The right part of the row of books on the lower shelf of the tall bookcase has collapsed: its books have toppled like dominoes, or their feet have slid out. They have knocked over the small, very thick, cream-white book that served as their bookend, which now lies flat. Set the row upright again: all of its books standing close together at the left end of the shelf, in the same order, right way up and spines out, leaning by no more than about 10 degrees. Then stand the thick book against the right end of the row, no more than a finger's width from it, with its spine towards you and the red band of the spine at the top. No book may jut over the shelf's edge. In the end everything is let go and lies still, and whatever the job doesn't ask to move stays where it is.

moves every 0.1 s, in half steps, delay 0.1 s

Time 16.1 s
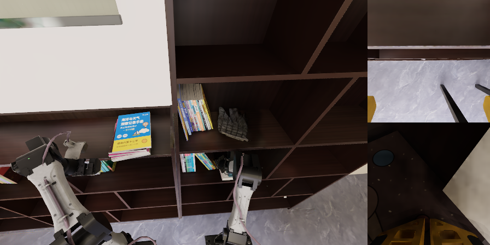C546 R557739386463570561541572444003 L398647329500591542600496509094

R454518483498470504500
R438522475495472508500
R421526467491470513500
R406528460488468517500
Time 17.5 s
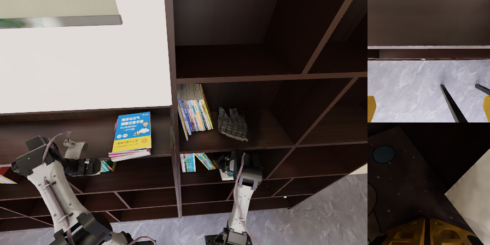C546 R557739387460570560546572447003 L398647329500591542600496509094

R366524453489460527500
R366524453489460527500
R366524453489460527500
R366524451489460527500
R366524451489460527500
R366524451489460527500
R366524453489460527500
R366524453489460527500
R362522453489460527500
R360522453489460527500
R362522453489460527500
R362522453489460527500
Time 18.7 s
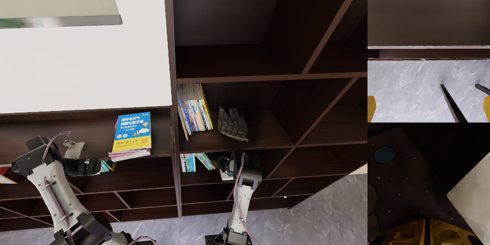C546 R557739387460569560546572448003 L398647329500591542600496509094

R362522453489458527500
R362522453489458527500
R362522453489458527500
R362522453489458527500
R362522453489458527500
R362522453489458527500
R362522453489458527500
R362522453489458527500
R362522453489458527500
R362522453489458527500
R500500500500500500500
hold
R492500497
R490500497
R493500493500502500500
R493498489498508500500
R499496476496520500500
R504494464494532497500
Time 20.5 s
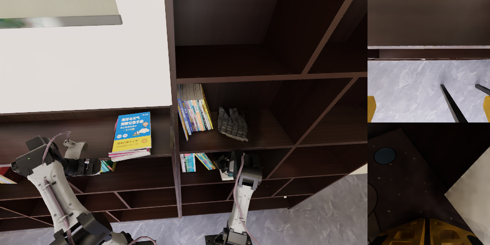C546 R557739386462568562544573447003 L398647329500591542600496509094

R506488460494542495500
R510482465494548495500
R510484467494552495500
R512486467494556495500
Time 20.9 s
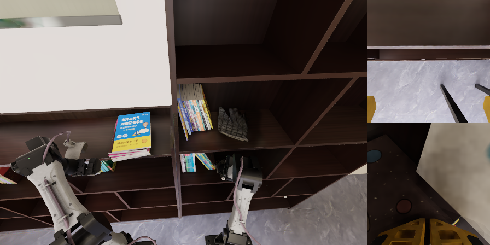C546 R558739379475570567534571438003 L398647329500591542600496509094

R510492467494558495500
R507496469494558495500
R511498473497560494500
R520490480501564490500
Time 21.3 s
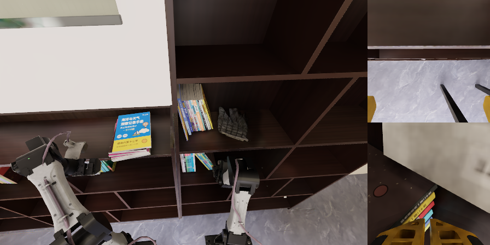C546 R555742371490574566518567427003 L398647329500591542600496509094

R523490490503564490500
R525494495505560490500
R529502509505554490500
R533514514503546490500
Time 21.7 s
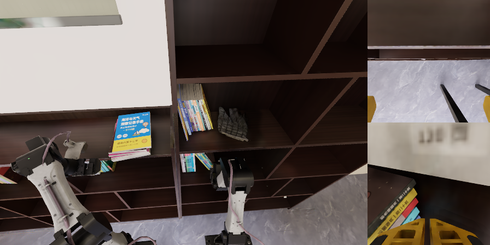C546 R554743367507576564500565424003 L398647329500591542600496509094

R542516525503536490500
R548504535505526490500
R558492540505516490500
R564490539505510490500
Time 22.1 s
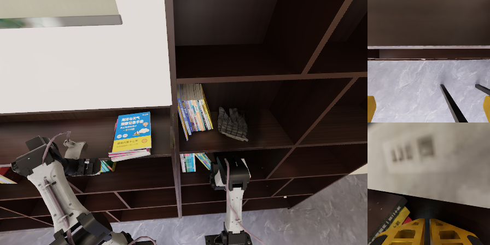C546 R557747368516576562489564424003 L398647329500591542600496509094

R569492534501504490500
R561496531499498492500
R557494532499494492500
R559496531501494490500
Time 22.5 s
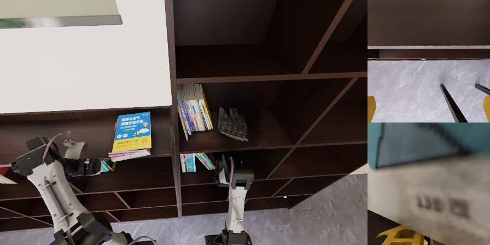C546 R565746372517576563487565425003 L398647329500591542600496509094

R535496528499482490500
R509496527499468490500
R488492533499456490500
R478492536499450490500
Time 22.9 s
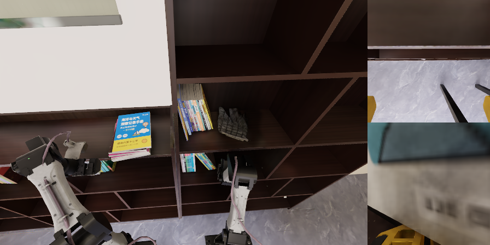C546 R568747375512576564494565424003 L398647329500591542600496509094

R476492540501446492500
R477492542501444492500
R488494533503460492500
R490492535505462492500
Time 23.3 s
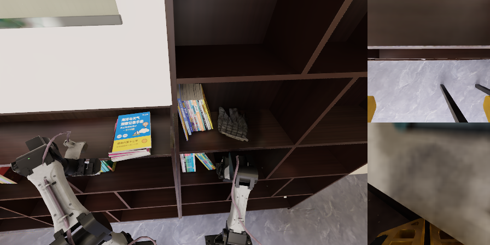C546 R564747379496577564512564424003 L398647329500591542600496509094

R492494533503464492500
R496494534503464492500
R501492530505474492500
R499492528505474492500
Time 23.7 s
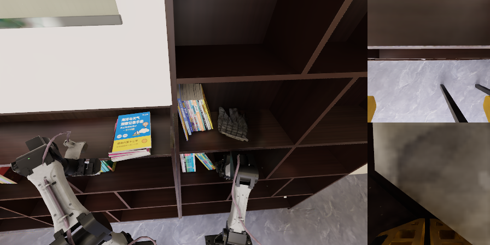C546 R562747382486577562525563427003 L398647329500591542600496509094

R499494526503474494500
R497494530503472494500
R495494532505470494500
R495494526505476494500
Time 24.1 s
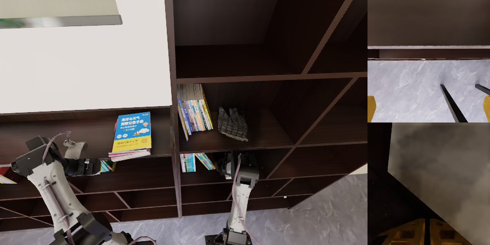C546 R562747385480578560533563429003 L398647329500591542600496509094

R496494520505482494500
R498496514504488496500
R500496514504492496500
R501496512502494496500
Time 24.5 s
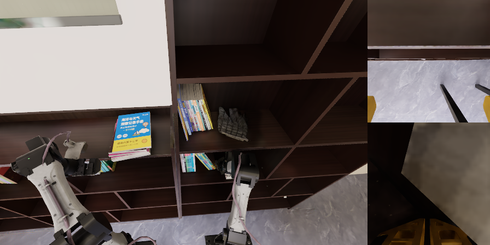C546 R561746386477577559537563432003 L398647329500591542600496509094

R501498512502494496500
R503498510
R503498508
R502498504
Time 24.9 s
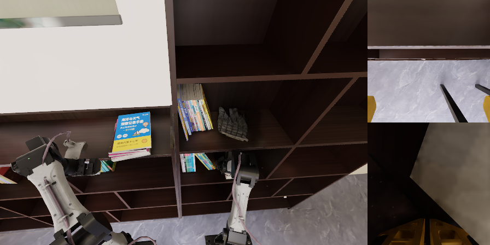C546 R561746387476577559540564434003 L398647329500591542600496509094

hold
hold
R504500500
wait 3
R496500500500500502500
R488502497500498502500
R471506489499492506500
R454512483497488512500
R434516475496482516500
R415520469494476519500
R398524461491472523500
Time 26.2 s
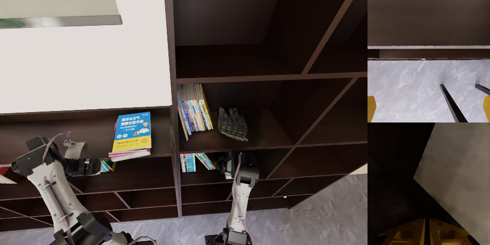C546 R561746387476577559540564434003 L398647329500591542600496509094

R382528455491468527500
R378526455491468529500
R376524452491468529500
R372522452491468531500
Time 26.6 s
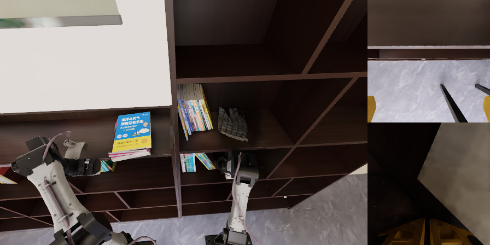C546 R561746388475576560541564435003 L398647329500591542600496509094

R368520452490466533500
R364518451490466535500
R361516451492464537500
R365516449490466535500
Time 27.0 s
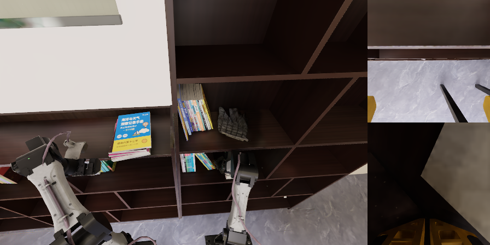C546 R560746388475575561540565436003 L398647329500591542600496509094

R363516447490464537500
R361514447490464537500
R363514447490464537500
R365514447490464537500
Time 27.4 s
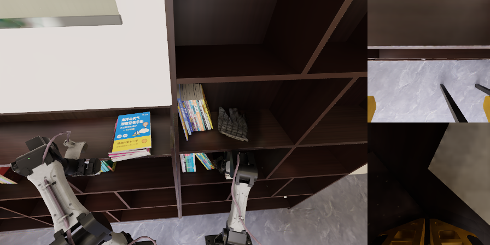C546 R558746389474574562540567437003 L398647329500591542600496509094

R363512445490464537500
R367514445490464537500
R363512445490462539500
R361510445490462539500
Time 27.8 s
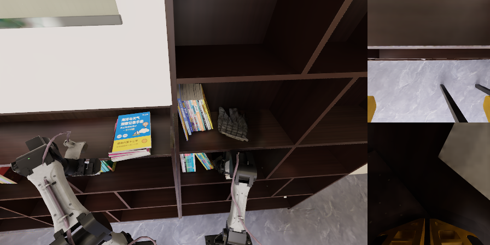C546 R557745389473573562539568438003 L398647329500591542600496509094

R361510445490462539500
R363510445490462539500
R361508443490462539500
R365510443490462537500
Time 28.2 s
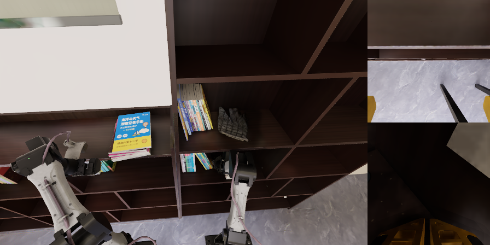C546 R555745389470572562538569438003 L398647329500591542600496509094

R361506443492462539500
R365508443490462537500
R363506443490462539500
R363502443492462539500
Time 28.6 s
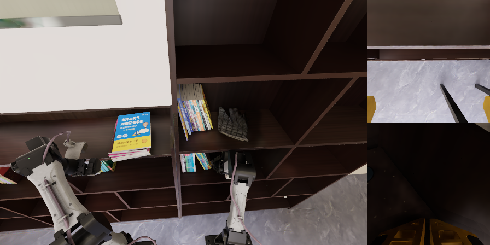C546 R552745389467571563537571440003 L398647329500591542600496509094

R359500443491462541500
R367502443490462539500
R367500443490462539500
R367498445492464539500
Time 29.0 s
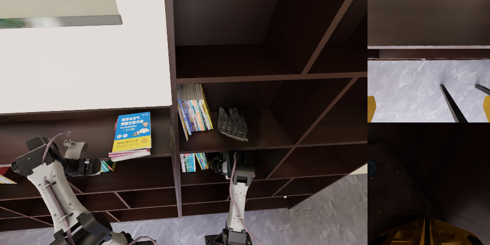C546 R548744389462568562535573441003 L398647329500591542600496509094

R367496445491464541500
R369494446491464541500
R379494447492466537500
R385494447492466535500
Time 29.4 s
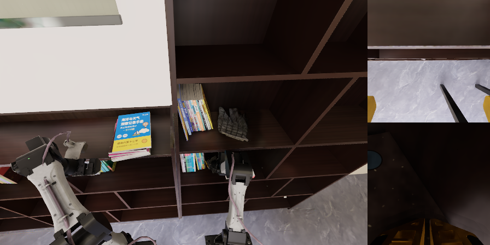C546 R541743388455565561532576443003 L398647329500591542600496509094

R393494448492468533500
R399492451493470529500
R397490453493470531500
R395490452495468530500
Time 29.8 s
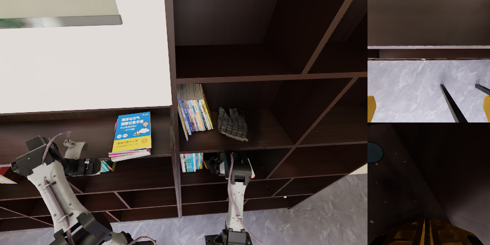C546 R539743388451563560529577443003 L398647329500591542600496509094

R397490453495468530500
R397490453495466528500
R397490453495466528500
R397490453495466528500
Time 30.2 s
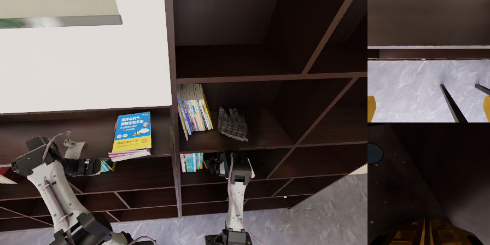C546 R539743388451563561528577443003 L398647329500591542600496509094

R397490453495466528500
R397490451495466528500
R397490451495466528500
R397490453495466528500
R404490455495468526500
R410490456495470524500
R429490464496474520500
R449492470498480516500
R466490480499486512500
R483490488501492508500
R492482501505498509500
R501474512509502511500
R499462528516510516500
R496454540520514522500
R490458537516516524500
R489470529511516525500
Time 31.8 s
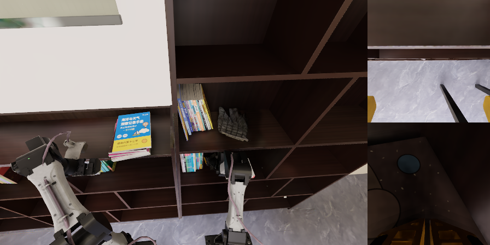C546 R539736394451552570522585452003 L398647329500591542600496509094

R480478518508510523500
R469484507502504518500
R456492493498498514500
R443492488499492512500
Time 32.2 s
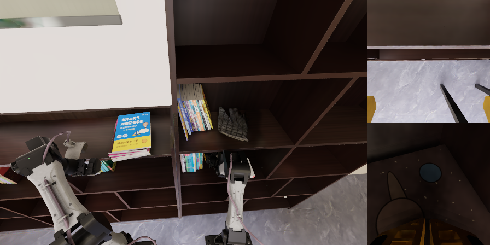C546 R539733398452544576512589456003 L398647329500591542600496509094

R428494478499484512500
R415494471499478512500
R407496464497474512500
R402496459497470514500
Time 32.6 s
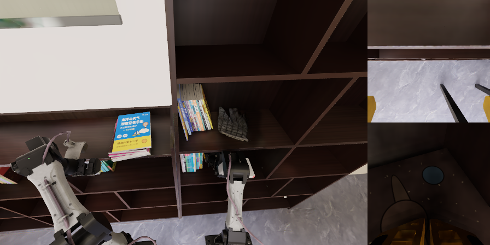C546 R538732399454543578510589456003 L398647329500591542600496509094

R400496455497468514500
R402498455497468514500
R401498451494468515500
R403500449494466515500
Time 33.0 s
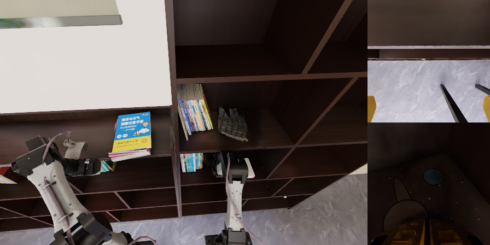C546 R536732399454543578511590457003 L398647329500591542600496509094

R403500447494466515500
R397500447494464515500
R391500444494462515500
R391500444494462517500
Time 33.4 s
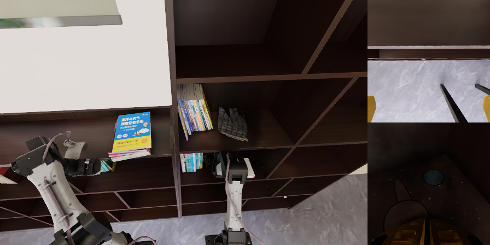C546 R535732399454542578510590457003 L398647329500591542600496509094

R393500444494462517500
R396500442492462517500
R396500442492460517500
R396500442494460517500
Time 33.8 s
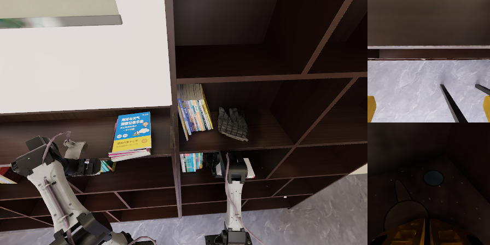C546 R535732399455542578510590457003 L398647329500591542600496509094

R396500442494460517500
R396500442494460517500
R396500442492460517500
R396500442492460517500
R403500447494464515500
R413498450494466515500
R436500459495472511500
R457498467497478510500
R481496470497484506500
R507496475500492504500
R531492459500496502507
R552486449502502498507
R551476457504504498500
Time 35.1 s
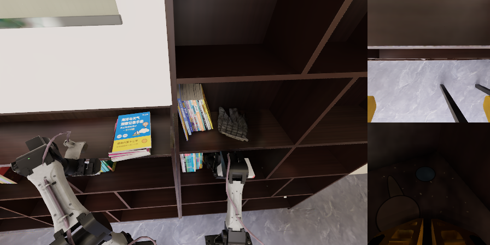C546 R537734395453544576510589455007 L398647329500591542600496509094

R550456461510504497510
R549448453515504496510
R555452442513504495500
R539462456508502497500
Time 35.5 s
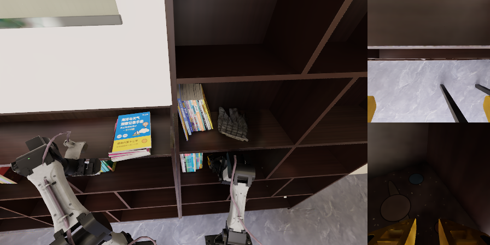C546 R547733388457544579509589455018 L398647329500591542600496509094

R537464456508500497510
R544462450510500497510
R555460440510502497505
R539464456510502497500
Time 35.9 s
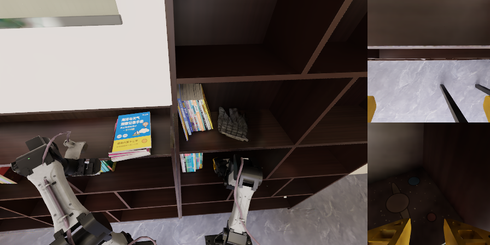C546 R555731380461544581508589455028 L398647329500591542600496509094

R537466458513500495513
R545468455511500495513
R556470444511502495506
R541470460511500495500
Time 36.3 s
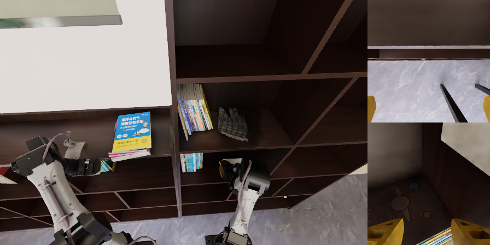C546 R565729373465543584507590457040 L398647329500591542600496509094

R537476460509498495514
R543478456509500495514
R556478448509502495507
R539480460508500497500
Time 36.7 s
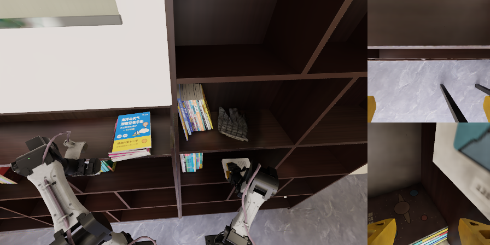C546 R575728367470542586507591458054 L398647329500591542600496509094

R536480462509498495515
R543482458509498495515
R556484452509500495507
R540480466509498493500
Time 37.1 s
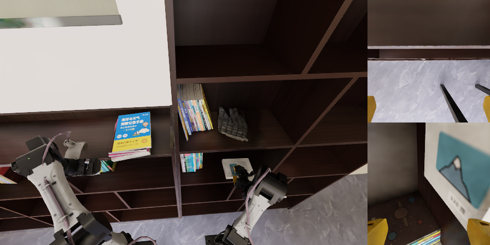C546 R585729361474542587505591458068 L398647329500591542600496509094

R539480472511498491513
R551480471513500491513
R559482472513502491506
R565496473513504491508
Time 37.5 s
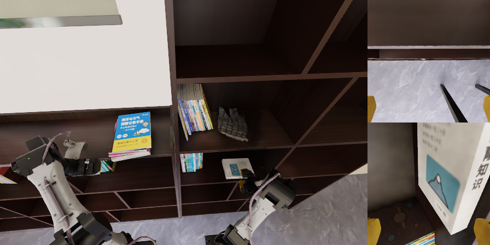C546 R594729355479541589505591459081 L398647329500591542600496509094

R559512474513502493508
R536516480508500499500
R528524487510502499505
R529532495512504499505
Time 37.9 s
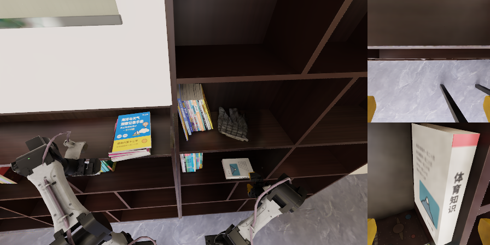C546 R605732351485538591506592462089 L398647329500591542600496509094

R524550499512506503500
R516554500509506509500
R508546505509506513500
R502524502507504513500
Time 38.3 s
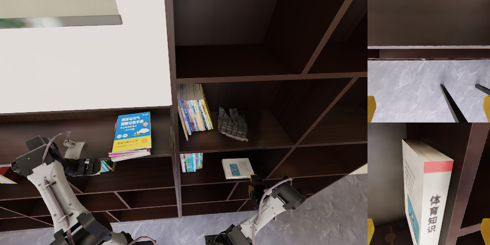C546 R610741352489533594508594468092 L398647329500591542600496509094

R500518502505504513500
R502514502505502509500
R502518504505502509500
R498516502503502508500
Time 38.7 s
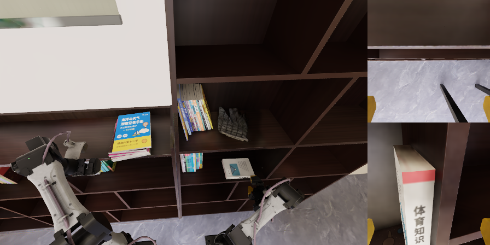C546 R611745352491531595505595470092 L398647329500591542600496509094

R498512502503502508500
R498510502503502506500
R498512502503502506500
R498514502503502506500
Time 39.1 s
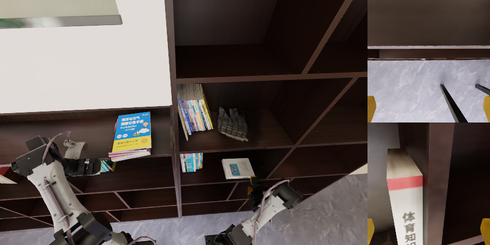C546 R612748353491529595503596471092 L398647329500591542600496509094

R498508500503502506500
R496502500
R496496498
R496496500
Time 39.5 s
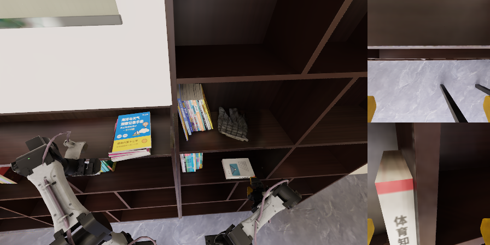C546 R612750353492528596502596472092 L398647329500591542600496509094

R496496500
R494496499
R494498497
R494500497
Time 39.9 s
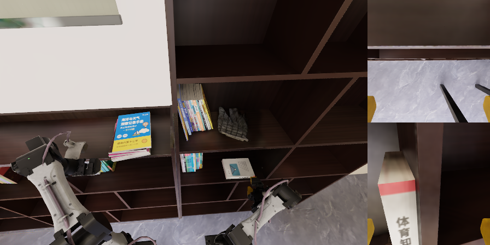C546 R613750353492527596501596473092 L398647329500591542600496509094

R494500497
R494500497
R494500497
R494500497
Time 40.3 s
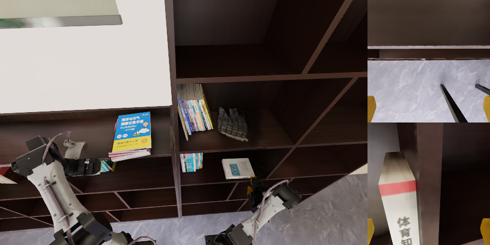C546 R613750353492527596500596473092 L398647329500591542600496509094

R494500497
R496500498
hold
hold
